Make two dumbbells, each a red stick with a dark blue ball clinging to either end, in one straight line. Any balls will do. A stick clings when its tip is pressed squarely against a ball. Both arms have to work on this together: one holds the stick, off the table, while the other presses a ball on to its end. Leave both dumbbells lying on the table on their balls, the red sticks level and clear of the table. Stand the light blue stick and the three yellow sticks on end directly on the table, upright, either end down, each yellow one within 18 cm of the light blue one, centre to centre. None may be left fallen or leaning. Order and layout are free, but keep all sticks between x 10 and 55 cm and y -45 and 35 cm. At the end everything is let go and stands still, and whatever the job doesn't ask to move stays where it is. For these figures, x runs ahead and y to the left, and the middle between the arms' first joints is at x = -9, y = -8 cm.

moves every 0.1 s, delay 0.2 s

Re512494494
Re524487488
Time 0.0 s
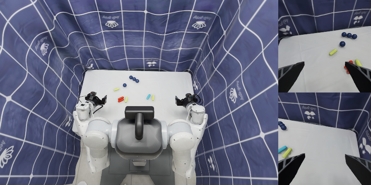C562 R576768385484558580598498521080e563755264 L424769388524559577596499472080e436757270

R499503498e530482486
R499503498e531480487
R499503497e530479488
R499503497e530477490
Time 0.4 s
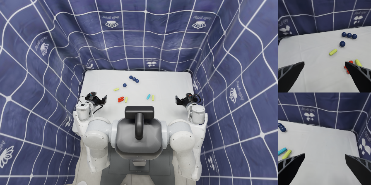C562 R576767385484557581598498520080e570751260 L424769388524559577596499472080e436757270

R499504498e533473491
R499504498e528477493
R500503498
hold
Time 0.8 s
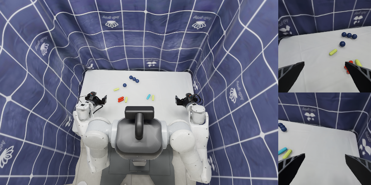C562 R576767385484557580598498521080e579744257 L424769388524559577596499472080e436757270

hold
hold
hold
hold
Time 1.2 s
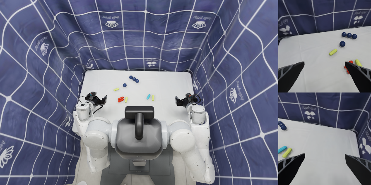C562 R576768385484558580598498521080e582742256 L424769388524559577596499472080e436757270

R492501504500498500469 L505503500499505501460
R484501507499497500469 L510507501497509503460
R468500515498494498481 L521518502493519506464
R453499522498490498500 L530526502491527508483
